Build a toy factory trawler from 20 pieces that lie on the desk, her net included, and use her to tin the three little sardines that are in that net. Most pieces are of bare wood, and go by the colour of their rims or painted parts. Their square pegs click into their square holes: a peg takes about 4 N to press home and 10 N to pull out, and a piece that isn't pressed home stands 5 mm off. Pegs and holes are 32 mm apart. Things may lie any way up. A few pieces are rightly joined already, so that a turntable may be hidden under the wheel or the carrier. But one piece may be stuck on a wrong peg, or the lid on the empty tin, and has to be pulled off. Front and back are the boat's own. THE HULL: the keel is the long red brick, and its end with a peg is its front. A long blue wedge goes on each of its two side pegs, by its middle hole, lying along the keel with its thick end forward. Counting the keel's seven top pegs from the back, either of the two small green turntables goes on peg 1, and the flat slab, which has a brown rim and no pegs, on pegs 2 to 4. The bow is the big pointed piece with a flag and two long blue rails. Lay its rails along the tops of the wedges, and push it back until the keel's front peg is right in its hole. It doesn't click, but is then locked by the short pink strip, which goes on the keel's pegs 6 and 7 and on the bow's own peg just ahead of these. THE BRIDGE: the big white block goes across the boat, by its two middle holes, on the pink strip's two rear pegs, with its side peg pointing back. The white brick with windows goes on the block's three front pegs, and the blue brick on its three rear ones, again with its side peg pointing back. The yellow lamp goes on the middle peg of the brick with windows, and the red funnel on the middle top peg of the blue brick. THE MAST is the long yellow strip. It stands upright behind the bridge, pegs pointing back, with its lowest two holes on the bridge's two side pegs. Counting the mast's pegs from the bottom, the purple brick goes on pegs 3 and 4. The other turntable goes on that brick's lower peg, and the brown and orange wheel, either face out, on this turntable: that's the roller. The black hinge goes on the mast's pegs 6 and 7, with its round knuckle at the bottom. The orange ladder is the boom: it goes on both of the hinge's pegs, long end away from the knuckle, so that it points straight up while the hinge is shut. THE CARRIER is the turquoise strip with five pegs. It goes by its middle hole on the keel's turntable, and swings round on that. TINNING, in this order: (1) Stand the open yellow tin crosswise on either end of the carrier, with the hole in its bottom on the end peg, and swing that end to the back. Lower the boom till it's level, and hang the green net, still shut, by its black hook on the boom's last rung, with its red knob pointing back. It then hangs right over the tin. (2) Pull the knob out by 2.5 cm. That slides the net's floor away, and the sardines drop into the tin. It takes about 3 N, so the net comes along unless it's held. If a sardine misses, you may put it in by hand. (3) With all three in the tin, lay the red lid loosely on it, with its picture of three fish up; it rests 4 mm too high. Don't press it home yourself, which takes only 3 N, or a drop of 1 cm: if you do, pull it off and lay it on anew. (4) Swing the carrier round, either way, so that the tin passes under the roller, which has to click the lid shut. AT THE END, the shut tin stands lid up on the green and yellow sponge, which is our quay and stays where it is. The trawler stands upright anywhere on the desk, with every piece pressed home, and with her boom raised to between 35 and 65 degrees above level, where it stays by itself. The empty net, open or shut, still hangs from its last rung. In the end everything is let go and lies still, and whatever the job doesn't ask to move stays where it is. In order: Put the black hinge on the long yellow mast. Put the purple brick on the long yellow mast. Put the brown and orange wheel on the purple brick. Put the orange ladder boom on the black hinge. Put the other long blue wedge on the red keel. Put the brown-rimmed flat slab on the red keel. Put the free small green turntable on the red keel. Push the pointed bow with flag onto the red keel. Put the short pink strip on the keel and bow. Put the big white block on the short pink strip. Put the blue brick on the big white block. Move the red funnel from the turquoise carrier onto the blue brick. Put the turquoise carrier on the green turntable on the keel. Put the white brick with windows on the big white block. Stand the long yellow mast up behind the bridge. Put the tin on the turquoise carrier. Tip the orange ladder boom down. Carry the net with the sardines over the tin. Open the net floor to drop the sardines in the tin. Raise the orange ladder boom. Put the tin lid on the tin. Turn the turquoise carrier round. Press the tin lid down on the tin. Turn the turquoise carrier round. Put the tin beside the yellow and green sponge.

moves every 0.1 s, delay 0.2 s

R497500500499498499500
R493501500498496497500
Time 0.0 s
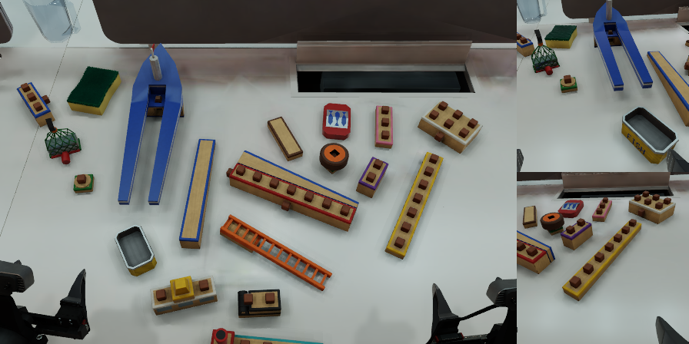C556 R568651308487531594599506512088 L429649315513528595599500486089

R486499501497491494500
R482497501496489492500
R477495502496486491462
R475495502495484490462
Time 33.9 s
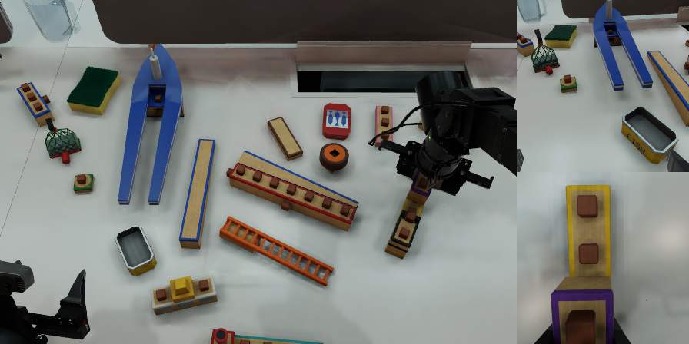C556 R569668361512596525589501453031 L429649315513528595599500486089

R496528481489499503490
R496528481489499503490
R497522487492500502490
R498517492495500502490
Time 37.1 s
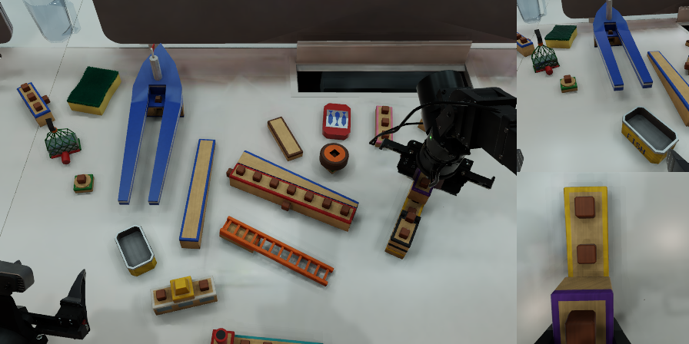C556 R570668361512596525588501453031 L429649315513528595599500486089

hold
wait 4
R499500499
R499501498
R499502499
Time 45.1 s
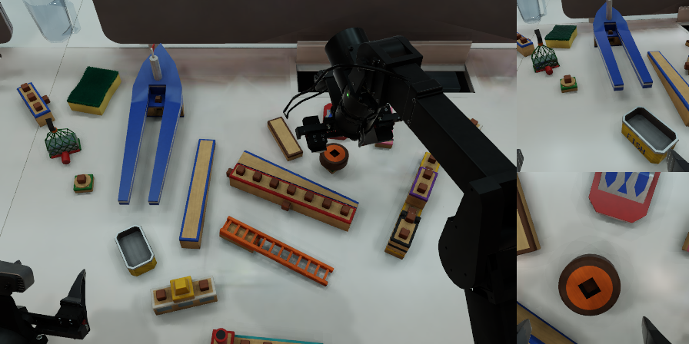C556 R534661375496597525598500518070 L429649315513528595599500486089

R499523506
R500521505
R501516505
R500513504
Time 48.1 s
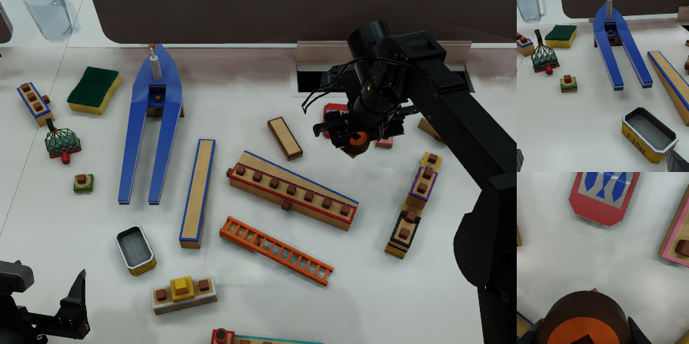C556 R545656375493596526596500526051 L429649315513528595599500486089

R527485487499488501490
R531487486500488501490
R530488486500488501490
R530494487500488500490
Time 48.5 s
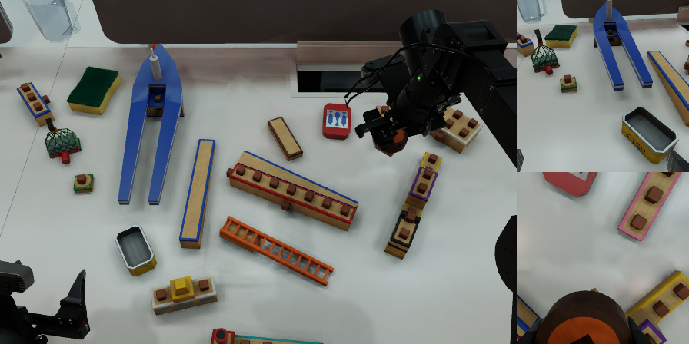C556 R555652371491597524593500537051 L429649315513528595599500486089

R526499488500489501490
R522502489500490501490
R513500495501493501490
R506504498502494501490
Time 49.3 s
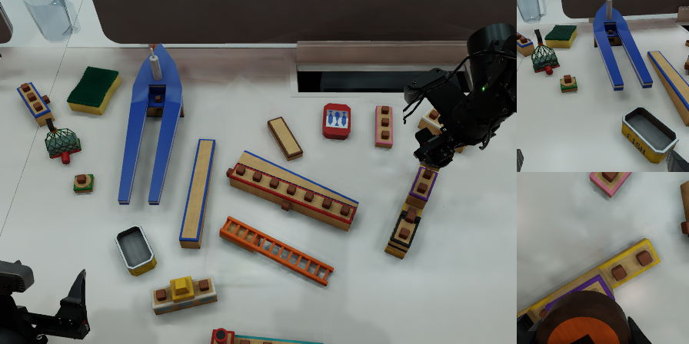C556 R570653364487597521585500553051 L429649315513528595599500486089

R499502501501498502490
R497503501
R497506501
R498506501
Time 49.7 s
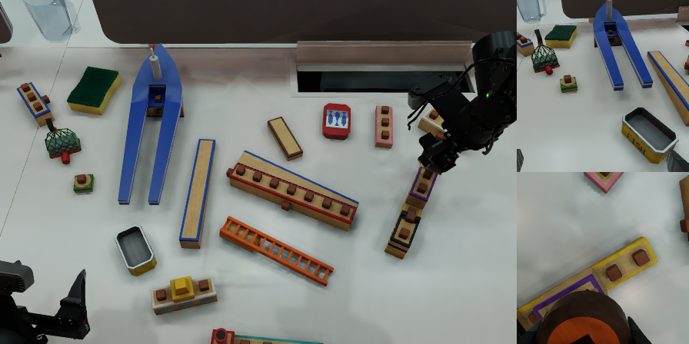C556 R572655364487597522584499554051 L429649315513528595599500486089

R497504500
R497504499499500501490
R497502499
R497501499
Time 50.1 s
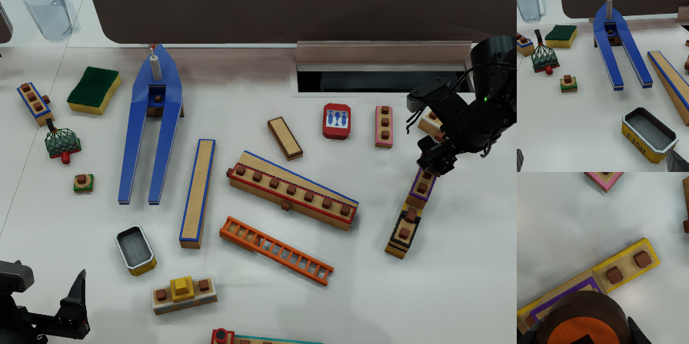C556 R572657364486597522584500554051 L429649315513528595599500486089

R498501499
R498501499
R498501499
R498501499
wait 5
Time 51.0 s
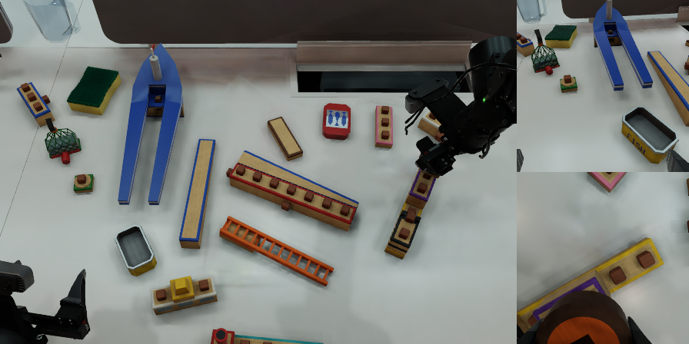C556 R571657364486597522584500554051 L429649315513528595599500486089

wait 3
R500502500499501500490
R500503500498502500490
R500503500
R501502501
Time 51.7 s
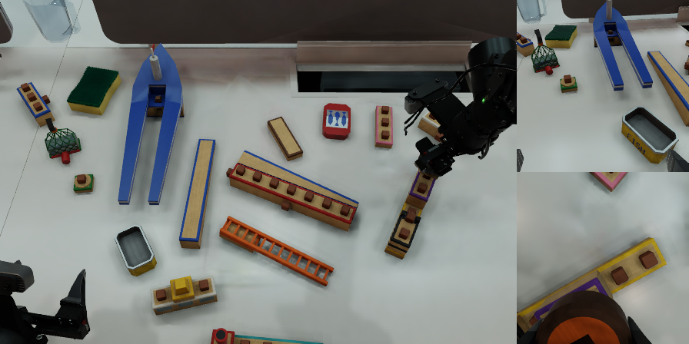C556 R571658364486597520584502553051 L429649315513528595599500486089

hold
R501500501
hold
hold
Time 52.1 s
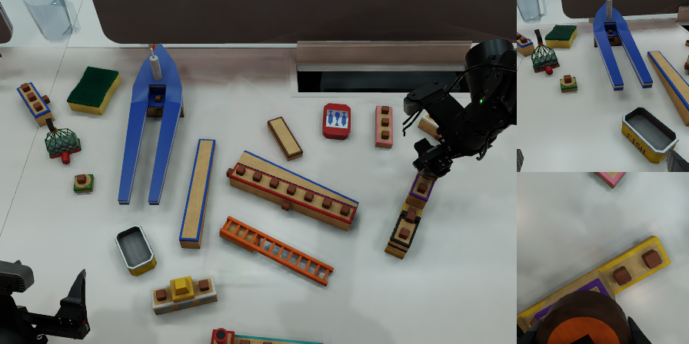C556 R571659364486597519585502553051 L429649315513528595599500486089

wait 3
R501500501502500499490
R501501500502501498490
R501500500
R501500500
R501501500
R501502500
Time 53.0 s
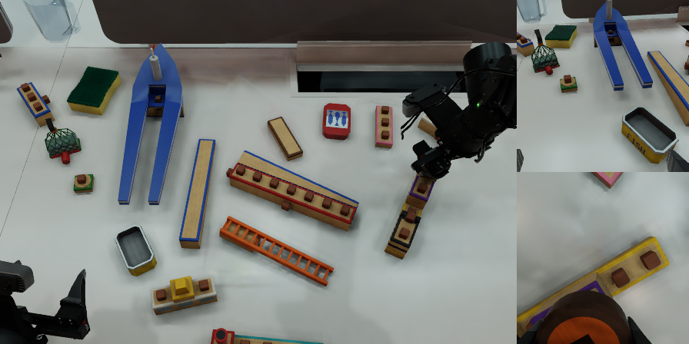C556 R571660364487597521585500552051 L429649315513528595599500486089

R501502500
R501503500
R501505499499500500490
R501507498
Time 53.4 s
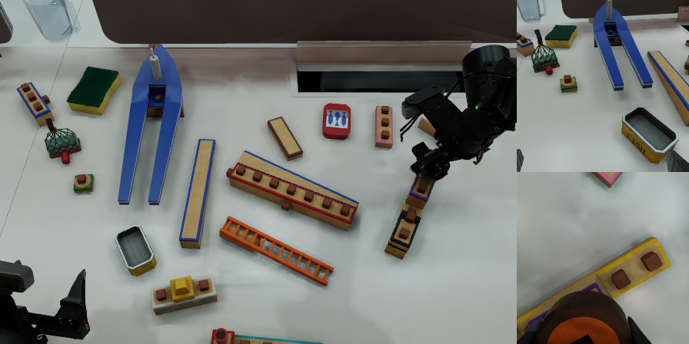C556 R571661364487597521585500552051 L429649315513528595599500486089

R502510496497501500490
R502512493495501499490
R503514491494501499490
R503515488493500498490
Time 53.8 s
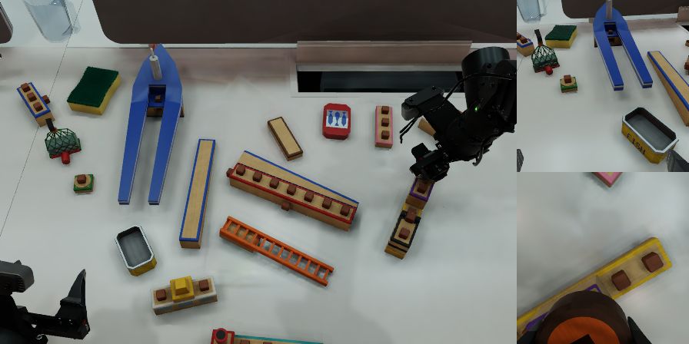C556 R571662364487597521585500552051 L429649315513528595599500486089

R503514489493500499490
R503514489493500499490
R503514489494500499490
R502514489494500499490
R502510493496500499490
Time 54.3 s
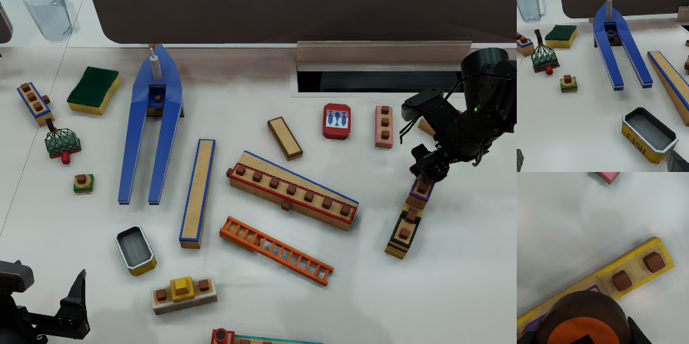C556 R571662364487597520585501552051 L429649315513528595599500486089

R501506496497500499490
R500502498499500500490
R500499501501500500490
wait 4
R500500501500500500521
R500500501500500500521
R500500500500500500518
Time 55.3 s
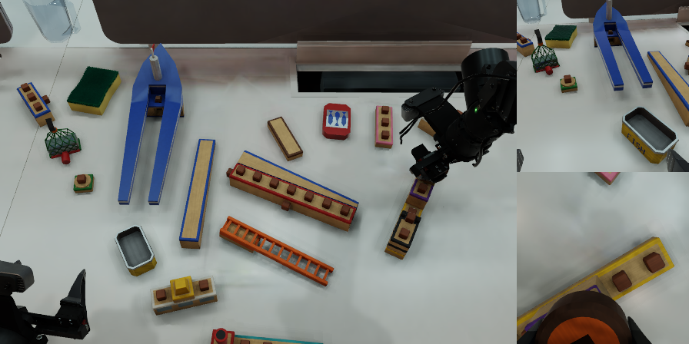C556 R571662364487597521585500552053 L429649315513528595599500486089

hold
hold
hold
hold
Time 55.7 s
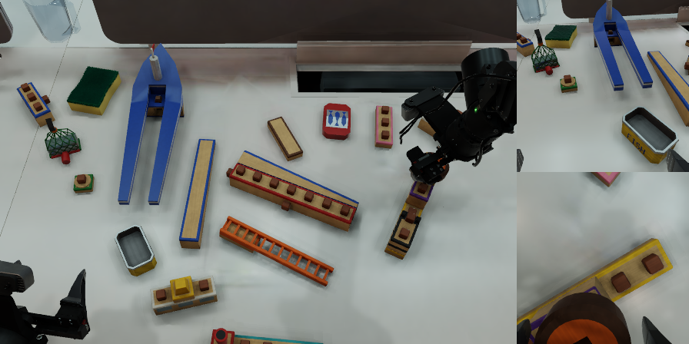C556 R571662364487597521585500552070 L429649315513528595599500486089

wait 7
R501493499
R502487498
R501474495
R500464492501499500500
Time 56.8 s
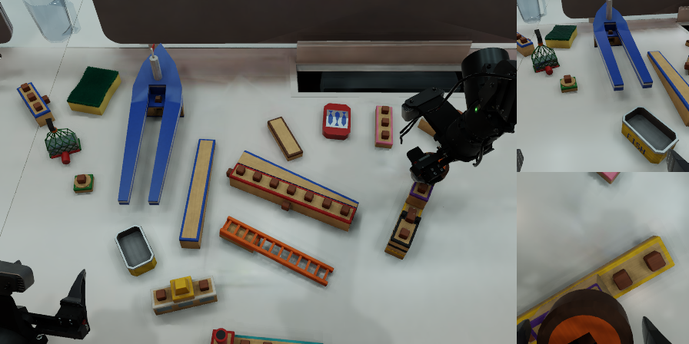C556 R571661363487597520585501552070 L429649315513528595599500486089

R487469488502495501480
R474480484502493502480
R466488484501491502488
R464491485501491502500
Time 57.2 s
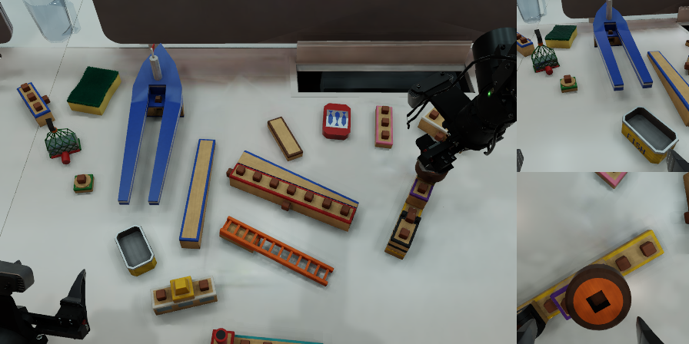C556 R567651360486597521584500555053 L429649315513528595599500486089

R464493486502491502500
R464495487502491502500
R463497489503492503500
R463498489503492503500
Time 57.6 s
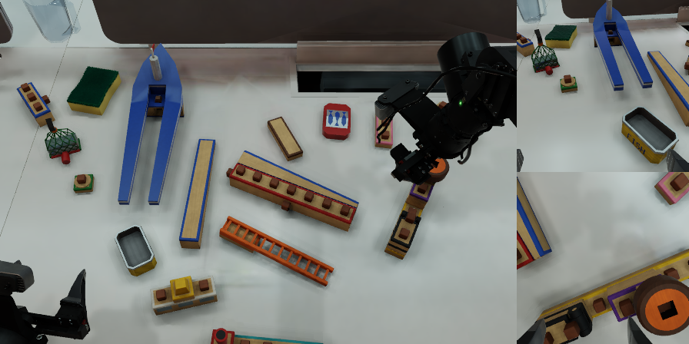C556 R554649354482597519576501565052 L429649315513528595599500486089

R463498489503492503500
R463499490502492503500
R463501490502492503500
R463502490502493503500
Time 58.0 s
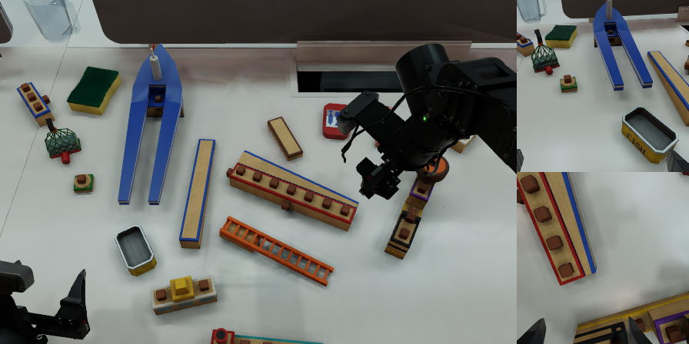C556 R540649349478596519568501573052 L429649315513528595599500486089

R463502489503493503500
R462502490503492503500
R463502491502492502500
R463505492502493502500
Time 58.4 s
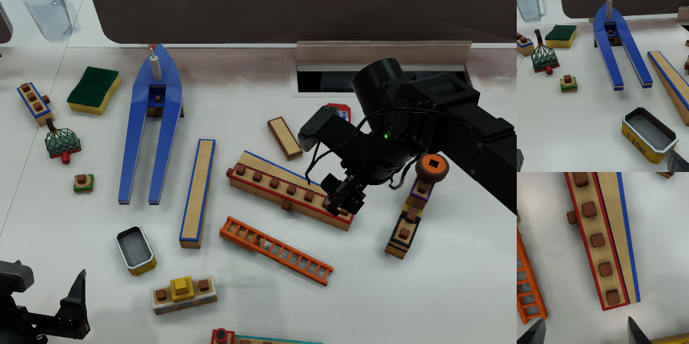C556 R528651345475595518562502579052 L429649315513528595599500486089

R463508492502493502500
R464509492502493502500
R465511493502493502500
R467513494502494502500
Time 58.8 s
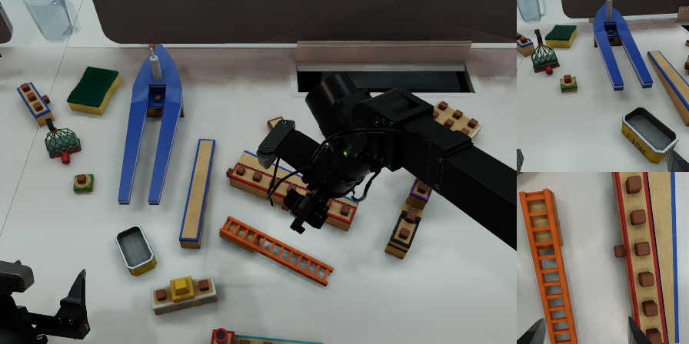C556 R514653341471594517553501585052 L429649315513528595599500486089

R470512495502495502500
R475511497502496501500
R481510500501497501500
R485509501
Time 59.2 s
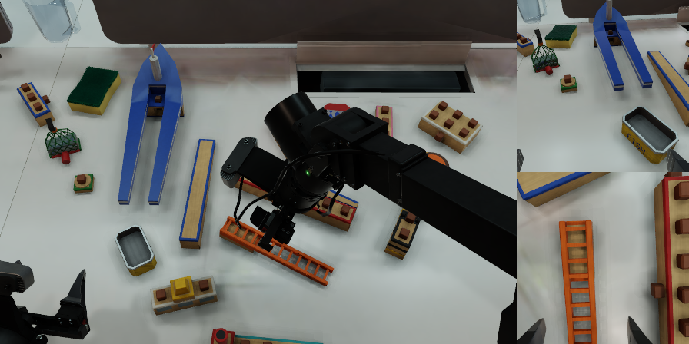C556 R502657338468593516546501589052 L429649315513528595599500486089

R487506502502499502500
R488504502
R492505503
R495507503
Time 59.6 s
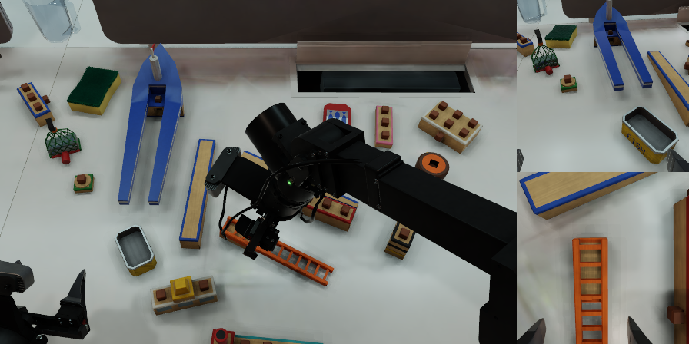C556 R497660337467593516543500590052 L429649315513528595599500486089

R496507503
R496507502
R498504501
R500501501500499500500
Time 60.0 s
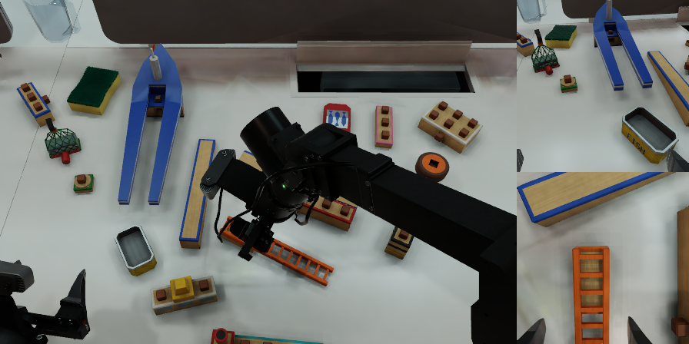C556 R496662338467593516543500590052 L429649315513528595599500486089

hold
hold
hold
hold
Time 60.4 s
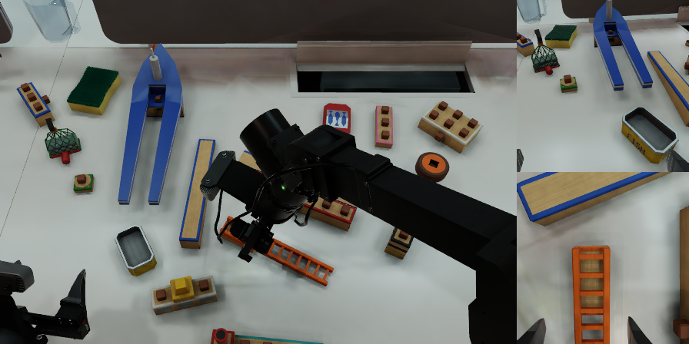C556 R496663338467593515543500590052 L429649315513528595599500486089

hold
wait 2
R498505502
R496511503
R493517504500500499500
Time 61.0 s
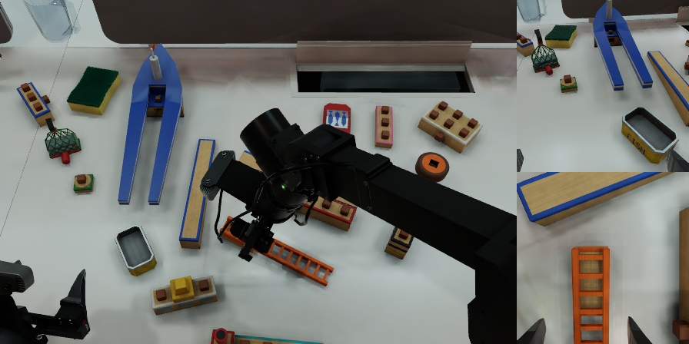C556 R496664338467593515543500590052 L429649315513528595599500486089

R492519505
R492516504
R493512505
R494509504
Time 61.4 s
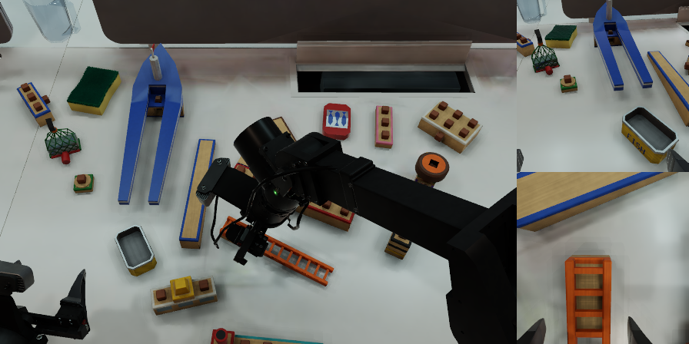C556 R494671339468594514542501591052 L429649315513528595599500486089

R495508503502502500500
R495507503
R497506502
R498507501
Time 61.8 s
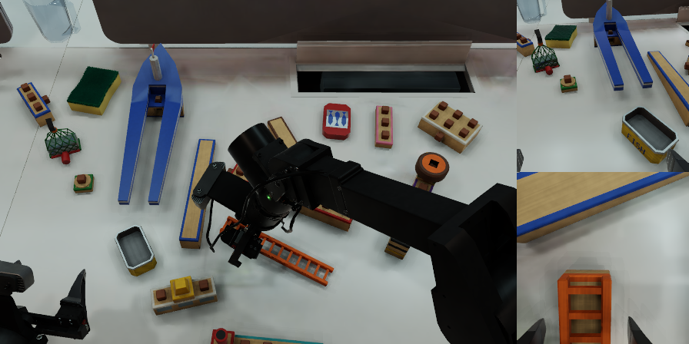C556 R492673340467593515542500591052 L429649315513528595599500486089

R498506501
R498505501
R500503500
R502501499500500499500
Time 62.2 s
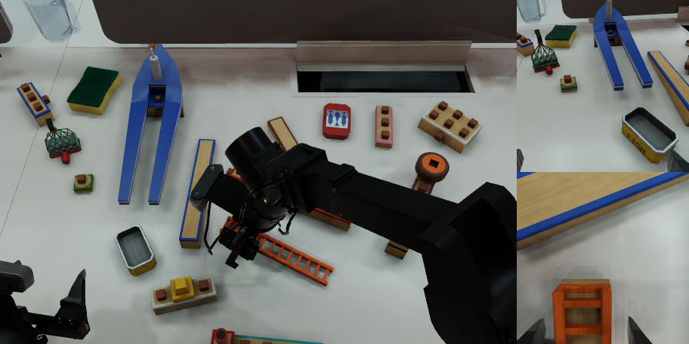C556 R491676341467593516543500590052 L429649315513528595599500486089

R501500499500500499460
R502500499500500499460
R501500500500500500461
R501500500500500500469
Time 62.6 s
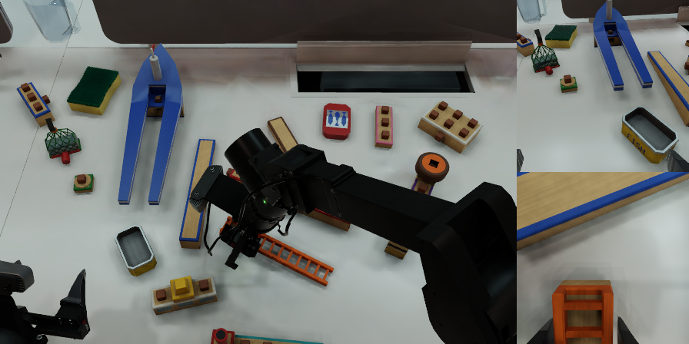C556 R491676341468593515543500590031 L429649315513528595599500486089

R501500500500500500469
R500500500500500500469
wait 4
R500493499
R500485499
R506476499500504500490
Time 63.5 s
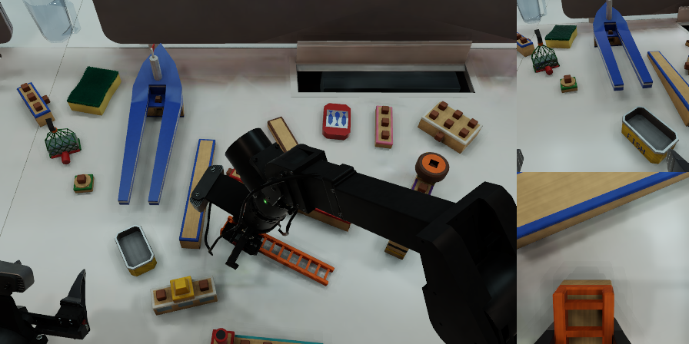C556 R491676341468593515543500590031 L429649315513528595599500486089

R511468500500509500490
R521469501500515500490
R528474501499520499490
R533481500498522499490
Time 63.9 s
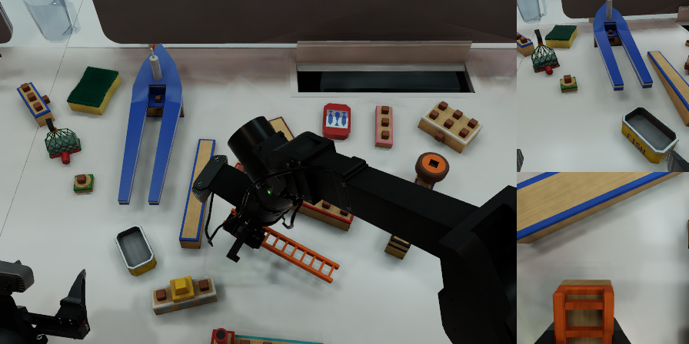C556 R494666341469593518550500587031 L429649315513528595599500486089

R533484499498523499490
R533486499499523499490
R532486500499523499490
R532488500499523499490
